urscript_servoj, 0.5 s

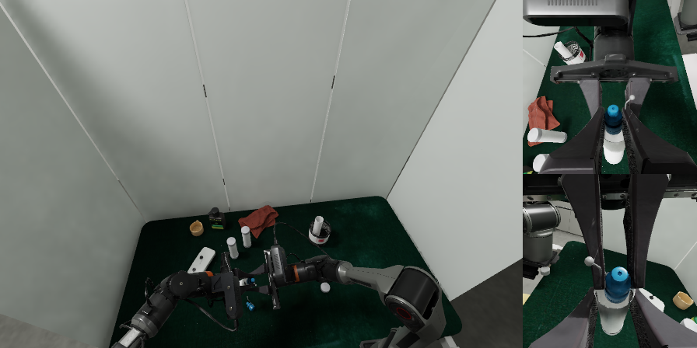R joints 40 98 -43 -67 -55 20, 194 74 234, -1 98 -21, 95 8 31, 31. L joints -28 62 -43 -52 45 95, 184 71 273, 27 -75 -61, -95 -9 -31, 17. Camera -80 37 975, 70 -4 -71, -8 -100 -3
servoj([0.7009, 1.7073, -0.7544, -1.1752, -0.9643, 0.3413]) # right
rq_move(175) # right
servoj([-0.4849, 1.0833, -0.7492, -0.9029, 0.7939, 1.6529]) # left
rq_move(212) # left

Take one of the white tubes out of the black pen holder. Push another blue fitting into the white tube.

rq_move(255) # right
servoj([-0.4851, 1.0889, -0.7549, -0.8935, 0.8004, 1.6406]) # left
rq_move(167) # left
